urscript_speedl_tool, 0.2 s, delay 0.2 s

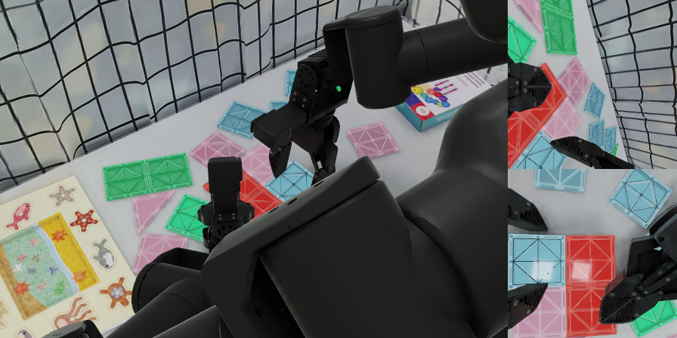R 68 858 675, -13 98 -13, -69 0 72, 74. L -49 851 660, -6 46 89, 100 0 7, 0. Camera 872, 0 77 64, 100 0 0

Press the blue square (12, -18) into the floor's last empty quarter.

speedl(in_tool([0.000, 0.000, 0.000, 0.00, 0.00, 0.00]), a=5) # right
rq_move(100) # right
speedl(in_tool([0.000, 0.000, 0.000, 0.00, 0.00, 0.00]), a=5) # left
rq_move(255) # left
